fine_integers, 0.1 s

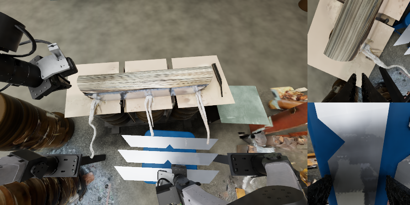R -67 -109 353, 7 -2 -100, 100 -7 7, 70. L 254 287 704, 25 -21 -95, -86 -49 -12, 10. Camera 57 3 1065, 35 0 -94, -1 -100 0
-6661,-10863,35294,22481,21019,551,7020,25375,28694,70392,26144,-15572,5027,1046

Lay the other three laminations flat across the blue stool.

-6574,-11516,38337,22289,20858,289,6875,25364,28702,70411,26147,-15581,5018,1016
